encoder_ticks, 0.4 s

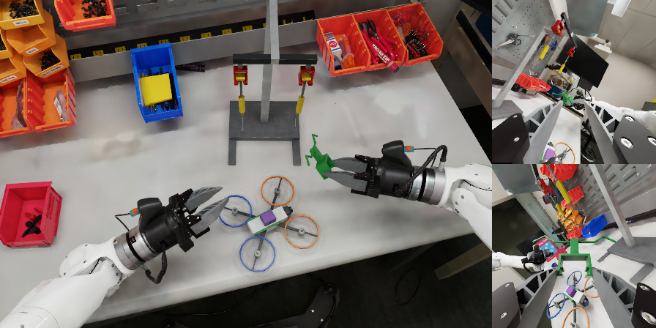R joints 57 9 -68 -107 97 19 46, 421 -169 170, 45 89 -10, 71 -42 -57, 47. L joints -21 -20 55 -106 -120 -24 -63, 392 67 213, 23 -93 27, -88 -8 47, 34. Camera 85 87 916, 46 -10 -88, -22 -98 0
2701,2151,1270,831,3157,2270,2572,47,1812,1817,2674,841,679,1777,1327,34

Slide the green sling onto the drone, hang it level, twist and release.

2560,1909,1211,832,3343,1975,2690,3,1812,1817,2674,841,679,1777,1327,34
